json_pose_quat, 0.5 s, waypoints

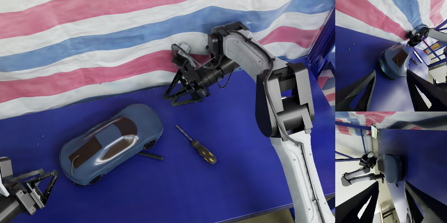R 441 -109 78, -21 90 -38, 14 -36 -92, 55. L 307 224 77, 64 -72 -29, -44 -64 63, 66. Camera -22 10 833, 49 -11 -86, -23 -97 0
{"right": {"position": [0.441, -0.109, 0.078], "rotation": [0.555, -0.822, -0.118, 0.047], "gripper": 0.055}, "left": {"position": [0.307, 0.224, 0.077], "rotation": [0.419, 0.800, -0.053, 0.426], "gripper": 0.066}}

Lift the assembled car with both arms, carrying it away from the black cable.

{"right": {"position": [0.439, -0.097, 0.063], "rotation": [0.556, -0.820, -0.120, 0.059], "gripper": 0.056}, "left": {"position": [0.306, 0.225, 0.081], "rotation": [0.496, 0.792, 0.093, 0.343]}}
